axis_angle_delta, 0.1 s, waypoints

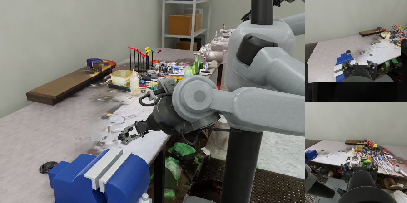R 105 -534 462, 80 16 -58, 20 -98 1, 89. L 292 444 234, 74 -32 -60, -39 -92 2, 89. Camera -16 1006 611, 36 -84 -40, -92 -39 0

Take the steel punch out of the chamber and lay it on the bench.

right position: 0.1 0.2 -0.2; rotation: -0.43 0.66 0.61 0.2
